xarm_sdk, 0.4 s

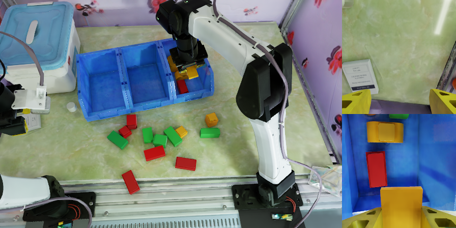R 393 -102 139, 22 -16 -96, 19 -96 20, 28. L 200 371 169, -1 0 -100, -99 -16 1, 51. Camera -106 -15 707, 50 -2 -87, -5 -100 0
right.set_servo_cartesian([393.4, -102.4, 139.5, 168.1, -10.1, 13.4])
right.set_gripper_position(260)
left.set_servo_cartesian([200.4, 371.4, 169.2, 179.4, 0.0, -80.6])
left.set_gripper_position(467)

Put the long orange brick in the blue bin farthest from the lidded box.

right.set_servo_cartesian([409.2, -108.1, 130.7, 168.4, -11.2, 13.4])
right.set_gripper_position(0)
left.set_servo_cartesian([200.4, 371.4, 169.2, 179.3, 0.0, -80.6])
left.set_gripper_position(466)
